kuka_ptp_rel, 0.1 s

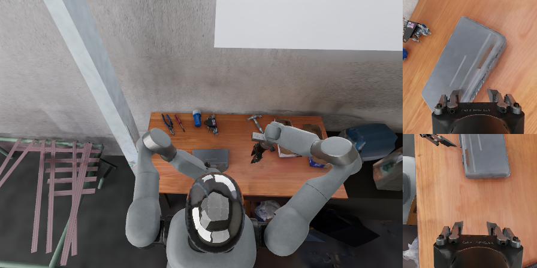R joints 45 49 -114 88 54 -20 -44, 491 -244 122, 2 21 -98, 99 -10 0, 48. L joints -20 -81 103 -101 -119 23 -61, 468 3 33, 57 3 -82, -68 -54 -50, 52. Camera -151 22 1343, 55 2 -83, 4 -100 -1

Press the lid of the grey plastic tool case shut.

R: GRIP(48.4)
L: PTP_REL {A1 -1.51, A2 0.51, A3 -0.81, A4 -1.87, A5 -1.28, A6 0.46, A7 -0.91}
L: GRIP(51.1)
